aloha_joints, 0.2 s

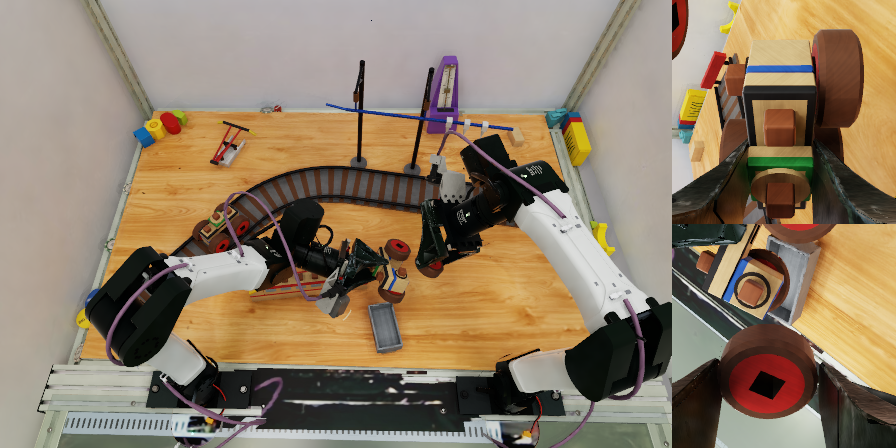R joints 20 79 77 -72 -31 6, 197 -137 205, 5 57 -82, 34 -78 -53, 51. L joints -43 88 41 16 58 87, 204 -48 141, -24 -93 -27, -43 35 -83, 31. Camera -178 10 953, 51 3 -86, 2 -100 -2
[-0.744, 1.544, 0.723, 0.276, 1.015, 1.515, 0.36, 0.352, 1.376, 1.347, -1.254, -0.539, 0.106, 0.59]

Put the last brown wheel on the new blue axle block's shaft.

[-0.744, 1.544, 0.723, 0.276, 1.015, 1.515, 0.22, 0.379, 1.377, 1.324, -1.198, -0.553, 0.158, 0.44]
